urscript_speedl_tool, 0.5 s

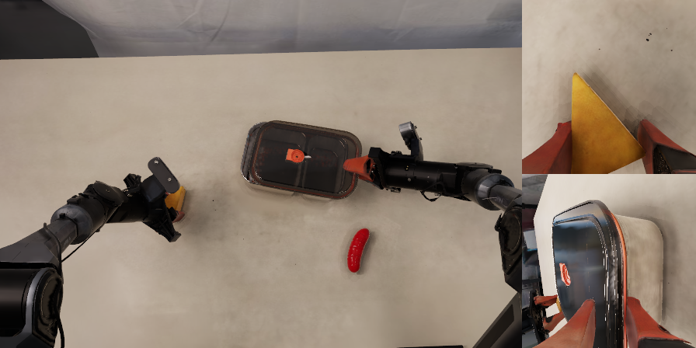R 191 785 342, -80 50 33, 49 86 -11, 23. L -188 840 274, 35 90 27, 63 -1 -77, 44. Camera 865, 0 92 38, 100 0 0

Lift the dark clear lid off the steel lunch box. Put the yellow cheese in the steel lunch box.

speedl(in_tool([0.007, -0.163, -0.049, 0.00, 0.02, 0.01]), a=5) # right
rq_move(225) # right
speedl(in_tool([0.079, 0.007, -0.098, 0.13, 0.02, -0.23]), a=5) # left
rq_move(160) # left
